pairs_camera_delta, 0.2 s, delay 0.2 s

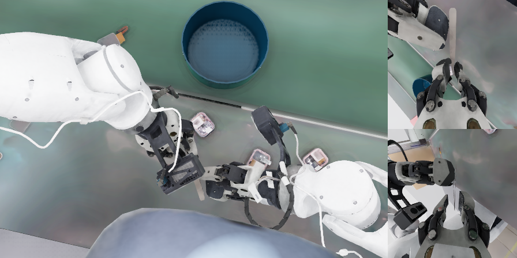R 23 83 834, -82 -8 56, 48 44 76, 25. L -13 45 869, 49 46 74, -83 50 24, 7. Camera 983, 0 -20 -98

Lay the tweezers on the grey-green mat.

R: position x=-11 y=+1 z=+9 rotation rx=+0.1 ry=+0.0 rz=-0.2 grip=-1 | L: position x=+0 y=+0 z=+0 rotation rx=+0.0 ry=+0.0 rz=-0.1 grip=-7
